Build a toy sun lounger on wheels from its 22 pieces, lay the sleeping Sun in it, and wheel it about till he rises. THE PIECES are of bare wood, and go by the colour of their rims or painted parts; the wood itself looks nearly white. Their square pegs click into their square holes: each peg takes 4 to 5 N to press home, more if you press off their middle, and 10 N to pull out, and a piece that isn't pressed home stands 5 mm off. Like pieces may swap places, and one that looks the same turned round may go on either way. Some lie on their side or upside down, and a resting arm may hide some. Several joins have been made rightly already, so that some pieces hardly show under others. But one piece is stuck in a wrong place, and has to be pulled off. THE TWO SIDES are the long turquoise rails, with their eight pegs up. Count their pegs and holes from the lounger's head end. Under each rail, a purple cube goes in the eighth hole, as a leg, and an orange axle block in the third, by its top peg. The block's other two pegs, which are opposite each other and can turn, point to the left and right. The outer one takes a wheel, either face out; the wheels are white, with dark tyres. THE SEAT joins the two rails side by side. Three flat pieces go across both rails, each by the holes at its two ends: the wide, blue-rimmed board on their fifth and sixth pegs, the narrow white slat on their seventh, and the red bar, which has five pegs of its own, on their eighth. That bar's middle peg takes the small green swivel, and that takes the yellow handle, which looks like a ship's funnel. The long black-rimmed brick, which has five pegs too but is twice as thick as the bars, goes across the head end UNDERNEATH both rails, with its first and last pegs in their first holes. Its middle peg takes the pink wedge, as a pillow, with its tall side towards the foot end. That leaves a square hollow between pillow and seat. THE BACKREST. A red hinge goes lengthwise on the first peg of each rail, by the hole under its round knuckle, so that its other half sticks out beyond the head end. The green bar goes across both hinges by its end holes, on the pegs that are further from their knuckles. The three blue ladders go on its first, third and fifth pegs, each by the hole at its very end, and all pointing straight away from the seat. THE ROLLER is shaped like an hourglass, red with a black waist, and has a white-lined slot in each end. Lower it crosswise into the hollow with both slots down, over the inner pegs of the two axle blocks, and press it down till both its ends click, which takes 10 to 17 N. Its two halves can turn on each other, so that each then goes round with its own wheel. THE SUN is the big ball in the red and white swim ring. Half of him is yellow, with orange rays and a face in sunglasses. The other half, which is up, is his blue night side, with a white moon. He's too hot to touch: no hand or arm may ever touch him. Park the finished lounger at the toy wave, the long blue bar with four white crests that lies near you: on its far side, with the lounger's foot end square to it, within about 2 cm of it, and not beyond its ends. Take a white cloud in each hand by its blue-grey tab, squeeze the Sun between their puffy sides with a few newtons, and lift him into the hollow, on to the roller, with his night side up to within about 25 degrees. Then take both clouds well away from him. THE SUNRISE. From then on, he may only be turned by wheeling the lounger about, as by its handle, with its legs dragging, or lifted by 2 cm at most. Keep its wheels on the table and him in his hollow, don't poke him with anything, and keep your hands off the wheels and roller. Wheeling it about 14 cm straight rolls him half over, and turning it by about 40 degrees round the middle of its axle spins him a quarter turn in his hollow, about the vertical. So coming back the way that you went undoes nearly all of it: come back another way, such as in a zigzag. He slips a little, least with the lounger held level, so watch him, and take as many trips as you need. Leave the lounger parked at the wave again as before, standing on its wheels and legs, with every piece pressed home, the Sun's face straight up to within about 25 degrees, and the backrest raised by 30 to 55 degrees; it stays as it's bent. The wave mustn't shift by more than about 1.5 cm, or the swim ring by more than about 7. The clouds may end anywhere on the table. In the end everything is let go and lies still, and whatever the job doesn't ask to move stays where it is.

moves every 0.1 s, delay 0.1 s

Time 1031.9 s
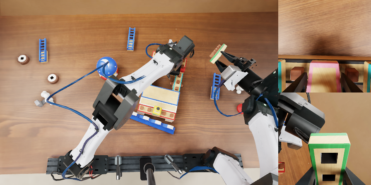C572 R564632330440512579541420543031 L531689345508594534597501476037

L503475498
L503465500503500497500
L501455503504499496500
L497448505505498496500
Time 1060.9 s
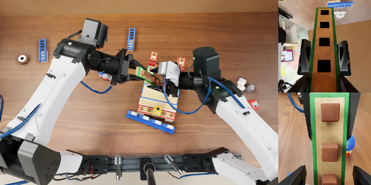C572 R507643312410539521517487598056 L505633311589544491516487598031

R500498500501499500460
R500498500501499500466
R500498500501499500470
R499498500501499500470
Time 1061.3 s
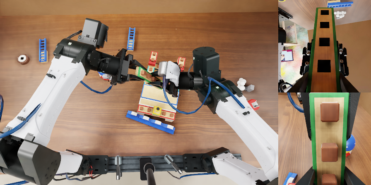C572 R507643312410539521517487598031 L505632311589544491516487598031

R500498500501500500470
R500498500
R500498500
R500498500
hold
hold
R500498500
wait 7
L499500500500500500514
L499500500500500500513
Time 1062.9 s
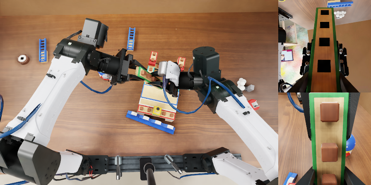C572 R507643312410540520517487598031 L505632311589544491516487598031

L500500500500500500511
hold
R500504499
R500504499
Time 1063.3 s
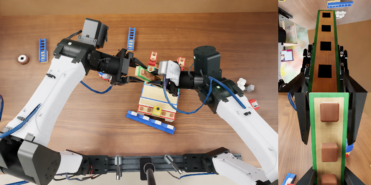C572 R507641313410539521516485598031 L505632311589544491516487598043

R500504499 L495498501
R500504500 L491496501
R500504500 L486492503
R501504500 L484488507503500499500
R502504501 L486487508504500498500
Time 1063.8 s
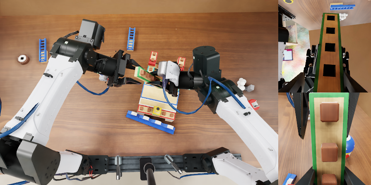C572 R506641312410539520516485598031 L501632310589545490515491598043

R502504501 L491490509505501498500
R501504500 L494492508504501497500
R500503499 L494492508503501497500
R500503499 L493491507502501497500
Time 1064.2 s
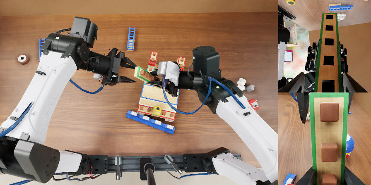C572 R506641312410539521516485598031 L498631310588546491515490598043

R500503499 L493490508503501497500
R500503499 L494490508504501497500
R500503499 L495491508503501497500
R500503499 L497493507503501497500
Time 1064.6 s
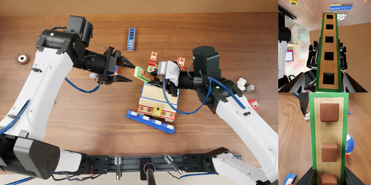C572 R506642312410539521516485598031 L495629311588546491516490598043

R500502500 L499494507503500497500
L501495507502500497500
L501495506
L501495505
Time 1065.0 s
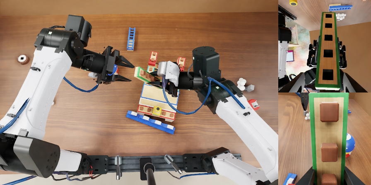C572 R506642312410539521516486598031 L495629311588546491516489598043

L500495506
L500495505
L500497504
L501498501
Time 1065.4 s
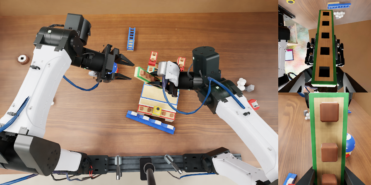C572 R506642312410539521516486598031 L495628312589544491516488598043

hold
hold
hold
R502497511499502497490 L500494500
R504494523497505494490 L500488500500499499500
